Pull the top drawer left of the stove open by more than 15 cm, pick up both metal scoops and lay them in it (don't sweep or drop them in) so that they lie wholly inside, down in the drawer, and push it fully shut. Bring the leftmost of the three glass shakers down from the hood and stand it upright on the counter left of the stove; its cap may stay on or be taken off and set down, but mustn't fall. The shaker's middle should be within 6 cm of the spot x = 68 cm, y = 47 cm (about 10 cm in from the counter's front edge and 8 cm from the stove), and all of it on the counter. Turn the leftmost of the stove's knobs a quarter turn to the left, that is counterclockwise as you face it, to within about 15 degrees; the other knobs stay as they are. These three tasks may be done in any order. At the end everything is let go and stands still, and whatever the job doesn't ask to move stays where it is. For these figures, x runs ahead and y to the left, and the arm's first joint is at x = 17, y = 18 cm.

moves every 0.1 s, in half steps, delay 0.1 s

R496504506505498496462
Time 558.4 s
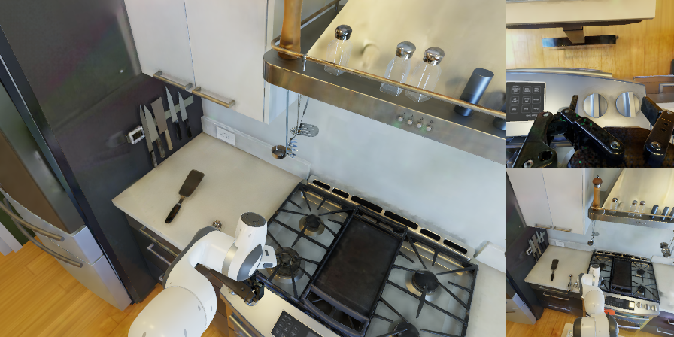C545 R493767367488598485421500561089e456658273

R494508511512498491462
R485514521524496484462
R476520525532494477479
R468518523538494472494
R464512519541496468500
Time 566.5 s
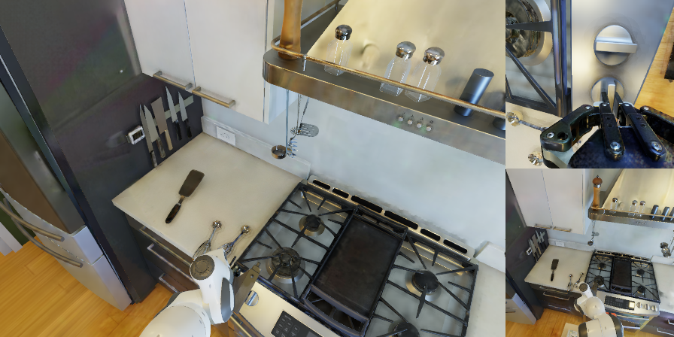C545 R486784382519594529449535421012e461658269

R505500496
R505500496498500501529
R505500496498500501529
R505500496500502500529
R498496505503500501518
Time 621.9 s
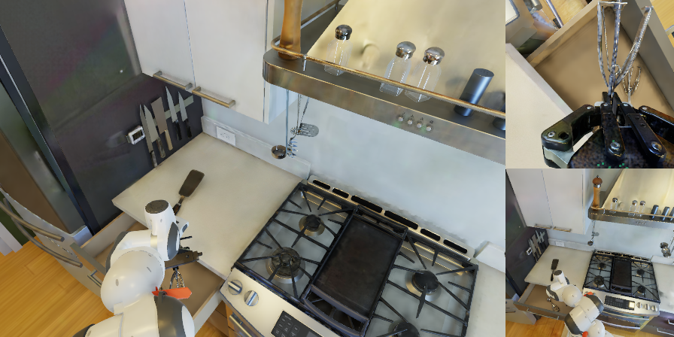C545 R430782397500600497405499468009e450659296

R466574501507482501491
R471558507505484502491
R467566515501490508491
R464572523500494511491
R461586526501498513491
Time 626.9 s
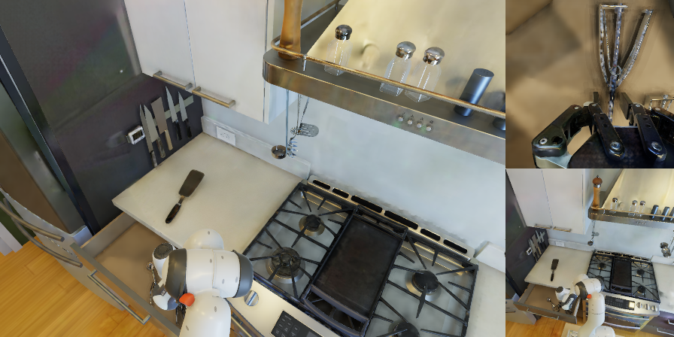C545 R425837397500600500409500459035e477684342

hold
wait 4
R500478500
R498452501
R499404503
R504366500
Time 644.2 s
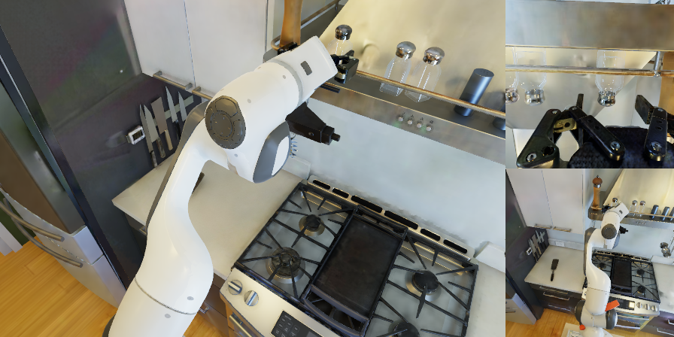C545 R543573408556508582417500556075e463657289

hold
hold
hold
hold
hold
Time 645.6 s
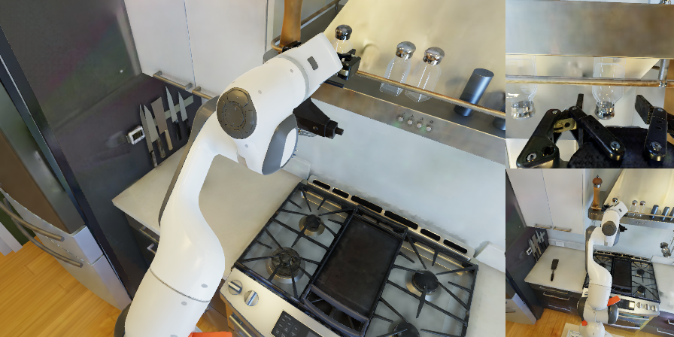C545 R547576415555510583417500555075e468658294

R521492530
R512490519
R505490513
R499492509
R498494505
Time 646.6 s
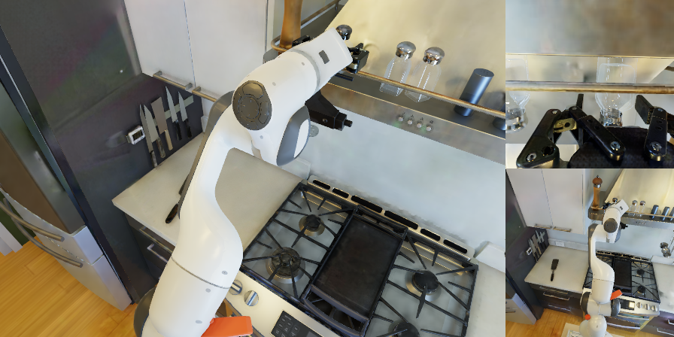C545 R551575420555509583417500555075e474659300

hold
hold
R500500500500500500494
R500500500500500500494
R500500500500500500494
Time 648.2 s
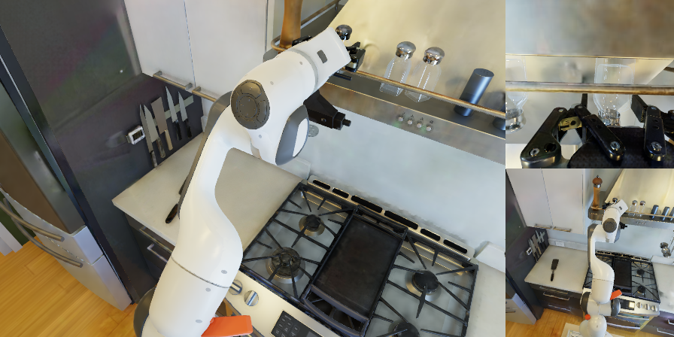C545 R551576421555509583417500556064e474659300

hold
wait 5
R500500500500500500460
R500500500500500500460
R500500500500500500460
R500500500500500500460
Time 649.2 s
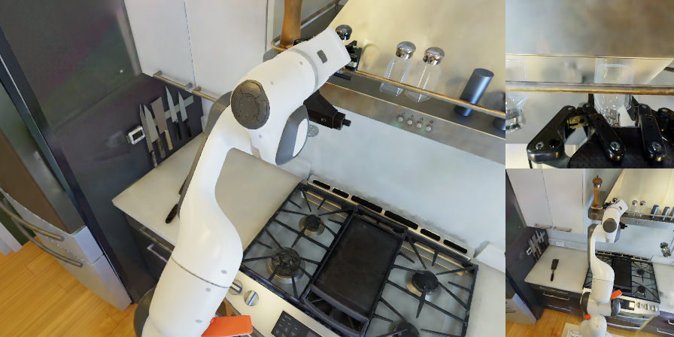C545 R551576421555509583417500556047e474659300

R500500500500500500460
R500500500500500500460
R500500500500500500460
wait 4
R499490498504500499490
R499478498507500495490
R499458496513500490490
R496436495521500487490
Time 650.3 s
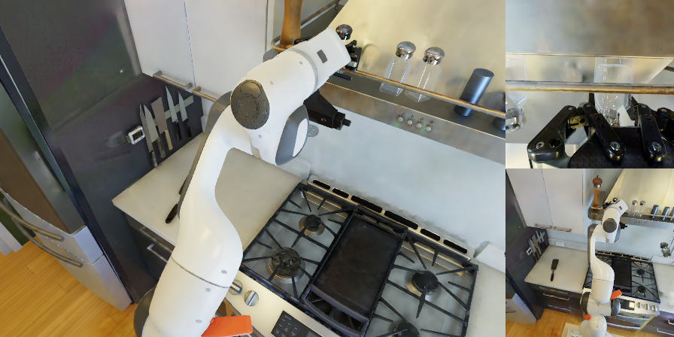C545 R551575420556508583417500556047e475659300

R496426495524500484490
R496420495526500483490
R499440496519498488490
R500462500512498493490
R501478502507498495490
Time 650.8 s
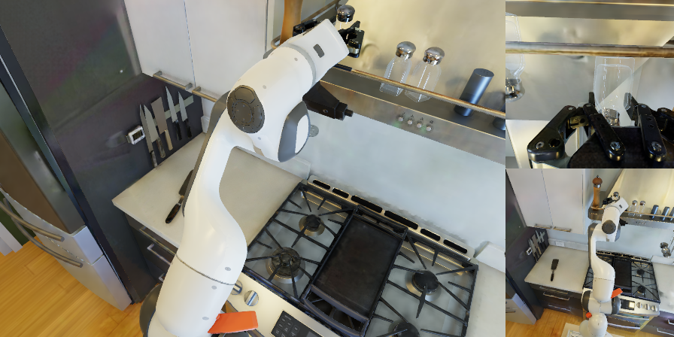C545 R550564419556495583417500556047e477660302

R498484501505498496490
R496488501
R496488500
R496492501
R496494501
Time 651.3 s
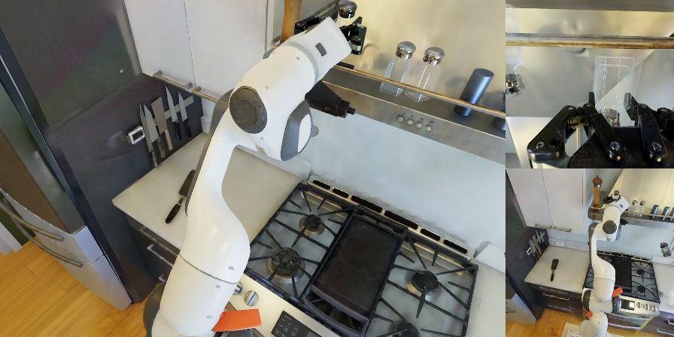C545 R550563419556492583417499556047e478660303

R497498503
hold
hold
hold
hold
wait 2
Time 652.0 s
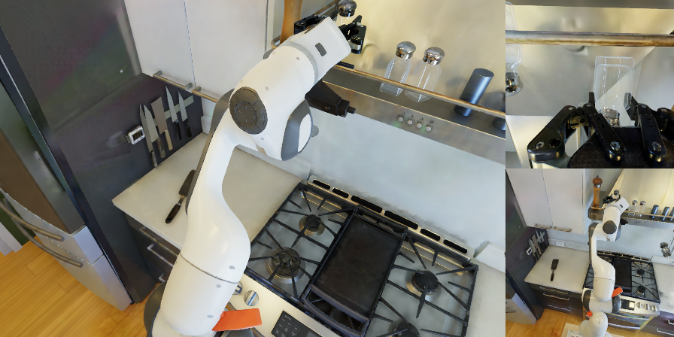C545 R550562419555491583417499556047e478660303

hold
hold
hold
hold
R489498478498500501490
R475496460495500504490
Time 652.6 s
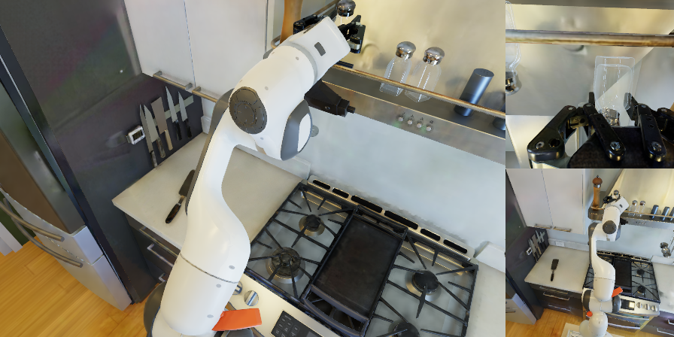C545 R550562419555491583417500555047e477660303

R459494437493500505490
R446496414490502508490
R438504400486502512490
R449516417486504512490
R441532427486506512490
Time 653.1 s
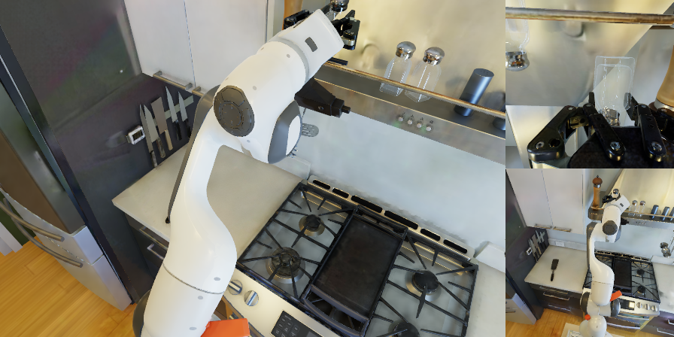C545 R543557411554493584416501554047e473659299

R434544438486508512490
R426554444484510515490
R444552451487510516490
R438558458490512517490
R433566468491516514490
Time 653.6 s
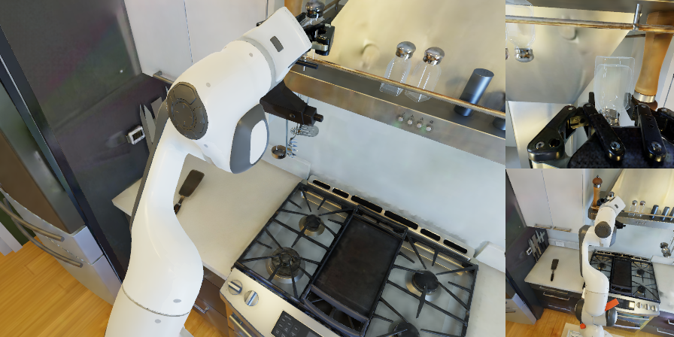C545 R530558402556500583417503556047e462657290

R424574477491518514490
R440568479490518513490
R443576486492520512490
R448582493493522509490
R445592503495524509490
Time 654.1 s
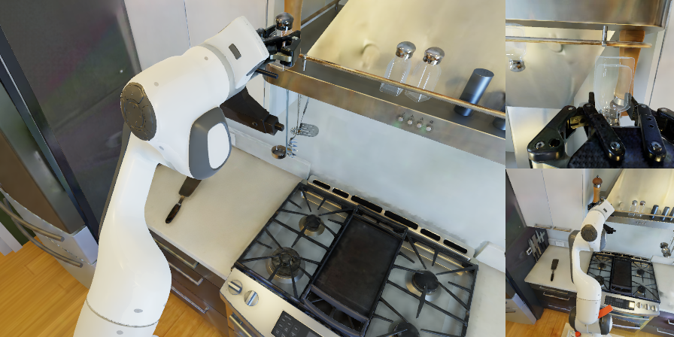C545 R518564403558505582418502558047e453658285

R461580499497522508490
R460580501499522507490
R462580502500522504490
R456584509500524504490
R468574502501522502490
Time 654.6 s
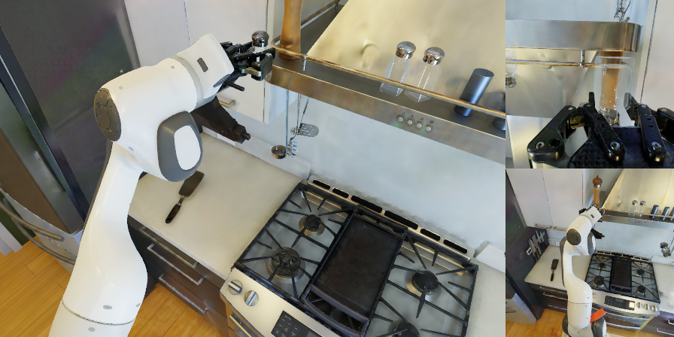C545 R507575408561509578421501562047e444660283

R467574503501524502490
R465576505503524501490
R459582510503526501490
R471570503503522501490
R473574502503524501490e431530495
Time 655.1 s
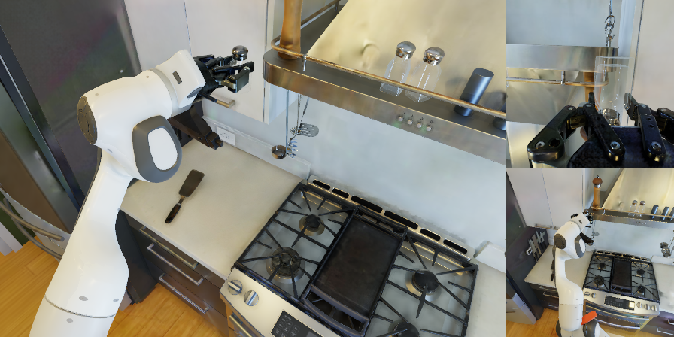C545 R496585414565511575424501565047e436662283

R475576502503524501490
R468582506503524501490
R478570500503522501490
R481576497502524499490
R485582495504526499490
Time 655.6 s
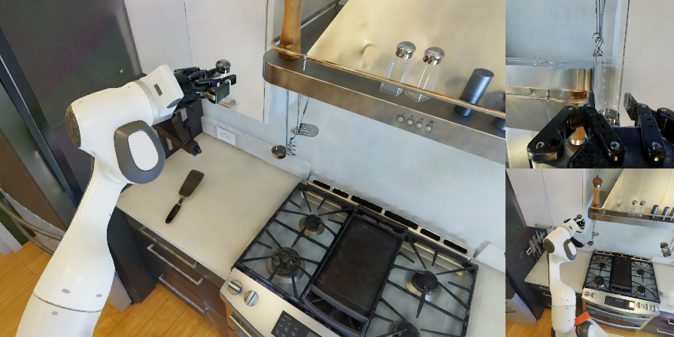C545 R487595420568512573427501568047e429665283

R483594496504526499490
R492578490504524499490
R496582489504524499490
R497584488506524498490
R495594493506524498490
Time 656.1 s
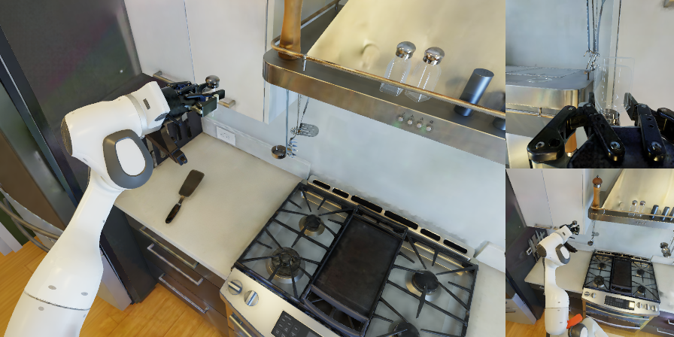C545 R480608424571513569430501571047e422670283

R502578488505522496490
R506582487507522495490
R509586484507520495490
R509596486507520495490
R514578481507520495490
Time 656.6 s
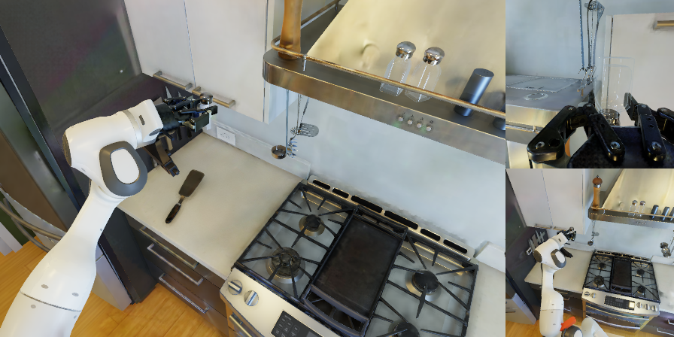C545 R475622427573515567432501573047e415674283

R515582479507520495490
R517584478508520493490
R516594481509520494490
R521576477509520494490
R524580473508520493490
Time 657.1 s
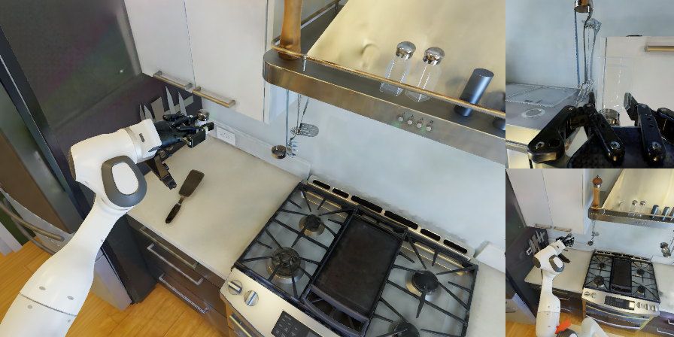C545 R471637430574516566433501575047e410679282

R526582472508520493490
R524592475508518493490
R528574474509518494490
R532576472509518494490
R533578470510518494490
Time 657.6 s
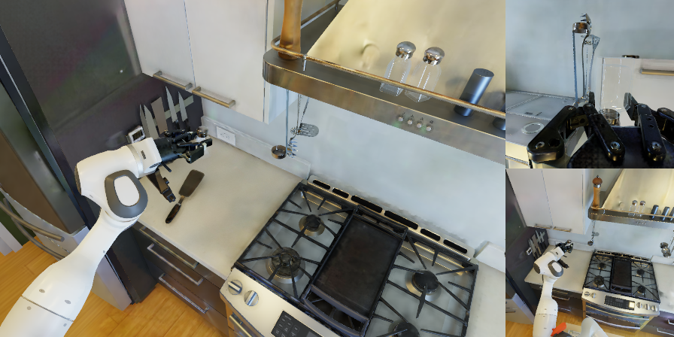C545 R469652431575516564435502576047e405684281

R532590472510516494490
R534572471510516494490
R537576468510516494490
R538576465510516494490
R539586467510516494490
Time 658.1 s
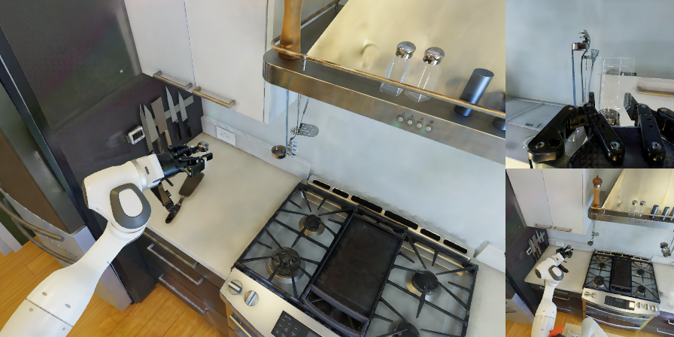C545 R468667432576516563435502576047e401689280

R539568467510516494490
R540572465510516494490
R542574464510516494490
R542584466510514494490
R542564466510514494490
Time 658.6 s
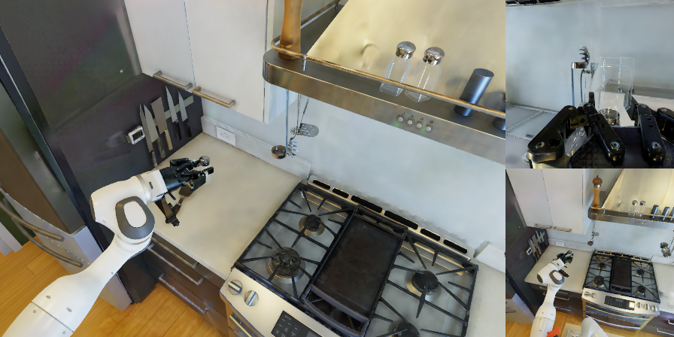C545 R467682433576516563436503577047e397694279

R544566465513514495490
R547568466513514495490
R545580467513514495490
R548560468513516495490
R549560467513516495490
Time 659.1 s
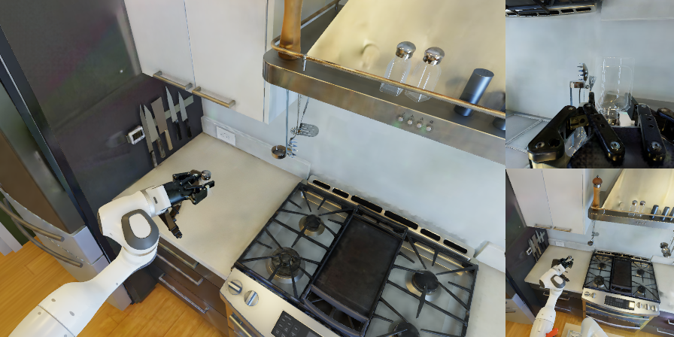C545 R466698433576517563436503577047e394699279

R550562469514516492490
R550574469514514492490
R552556468514514492490
R554556468514514492490
R555556470514514492490
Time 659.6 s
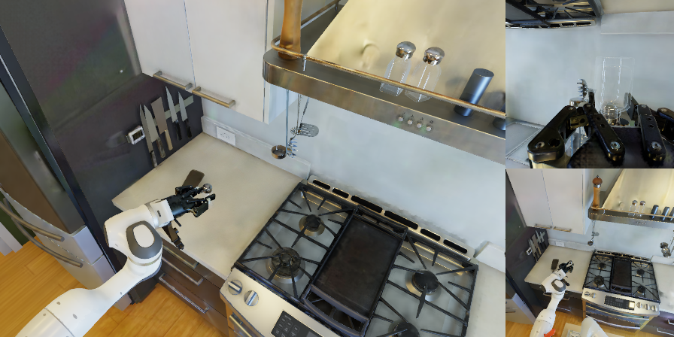C545 R466715432576517562436503577047e391706280

R553566470515514494490
R553548472515514494490
R555550471516514491490
R558552472516512491490
R558564472516512491490
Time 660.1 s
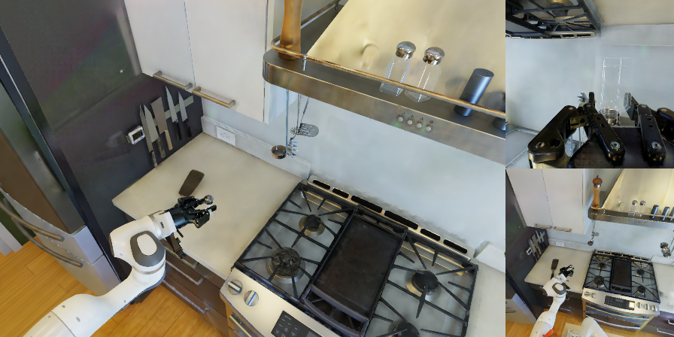C545 R466728432576518562437503577047e388712281

R561544474516512491490
R561544474515514490490
R559546476515512490490
R558558477516512491490
R559540476516512491490
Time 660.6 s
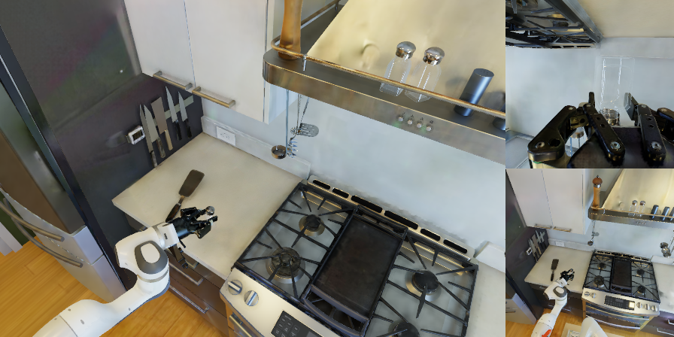C545 R466744432577518562437503578047e386719282

R562540477516512491490
R563542479516512491490
R563550479516510491490
R563538481516510491490
R564528483517510489490
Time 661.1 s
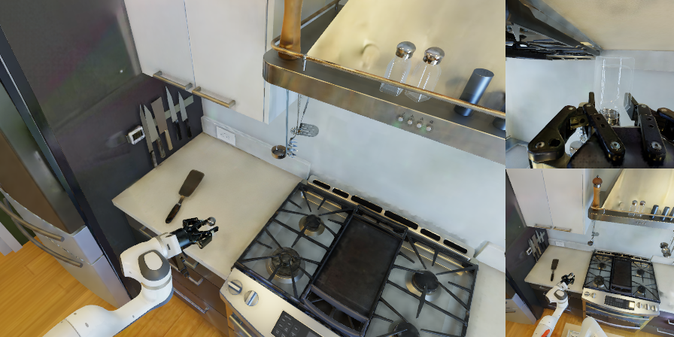C545 R465761431577519561437503578047e385726284

R563516485517510489490e494572513
R561510486517510489490e496562512
R559506487515510490490
R558500490513510490490
R557494492513508490490
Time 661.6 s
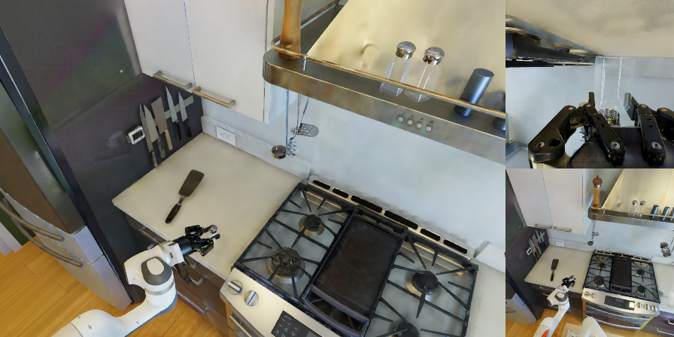C545 R466769430577518561438502578047e384731285

R557490492513508488490
R557488492513508488490
R559488491513508488490
R560488493513508488490
R560484493513508488490
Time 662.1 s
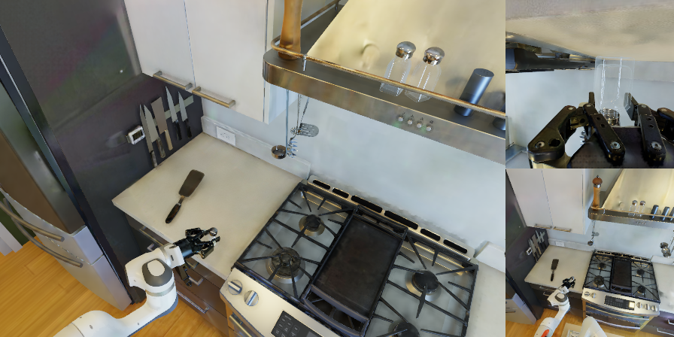C545 R466773430577519561438501578047e384732285

R558478494514508488490e499538513
R558472494514508488490e499536513
R558470494513508488490
R559468491511510489490
R559468491511510489490
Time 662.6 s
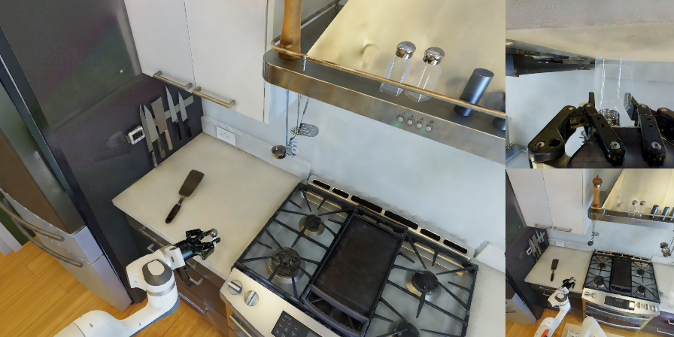C545 R467774430577518561438501579047e384733286

R553468492511508489490
R539472491509506490490
R520480492506502493490
R505490491
R495496493
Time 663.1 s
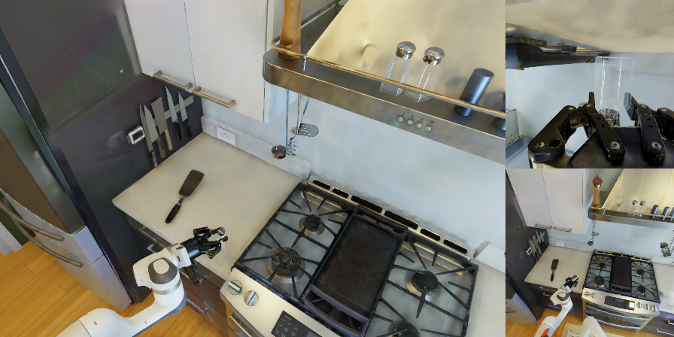C545 R475770430581511558441500581047e384736288

R491500495
R491502495
R496504495
R499504496
R502504499
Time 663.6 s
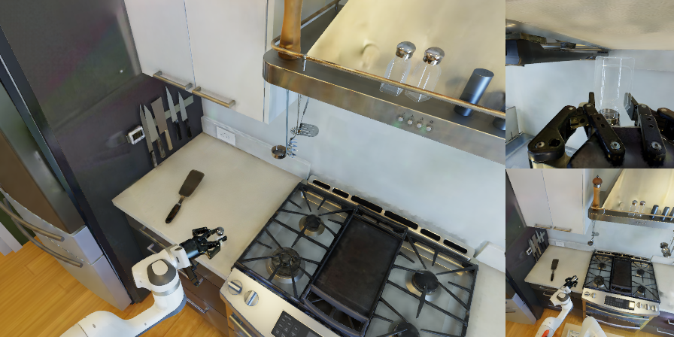C545 R473770429580510559441500581046e384738287

R502506499
R501506502
R501506502
R501506502
R501506502
R503506501
R503506501
R503518501
R503528501
R500532500
R500534500
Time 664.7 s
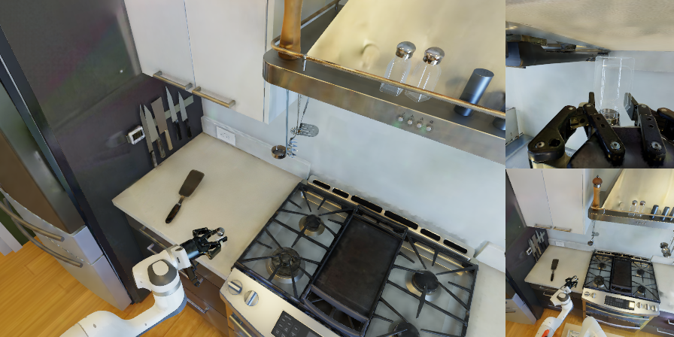C545 R474771429580511559441500580046e384737287

R496532501
R497530503
R498526505e500500511
R497526508e501500513
R497526508
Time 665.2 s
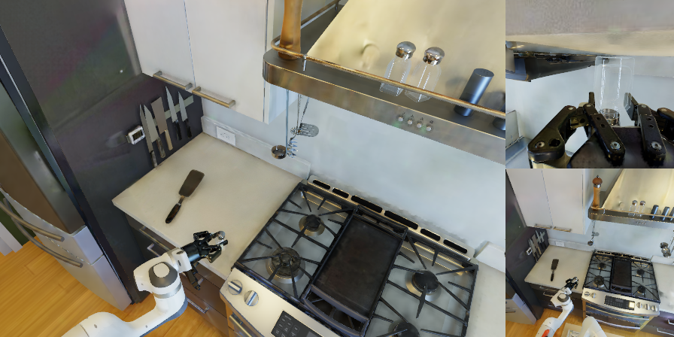C545 R474775428580512559441500580046e384738287

R495522509
R495518509
R495514509
R495510509
R496510506
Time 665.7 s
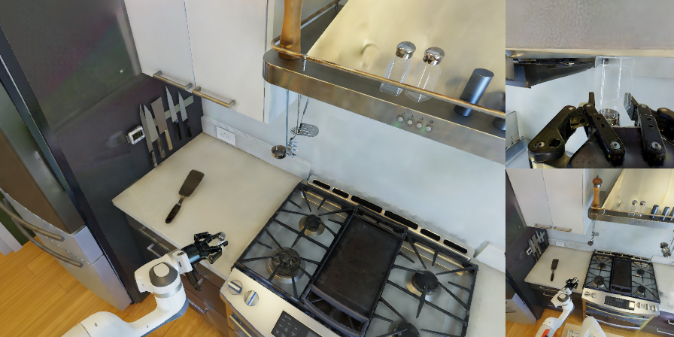C545 R474777429580512559441500580046e384738288

R496510506
R499506503
R499504503
R500504500
R499504498
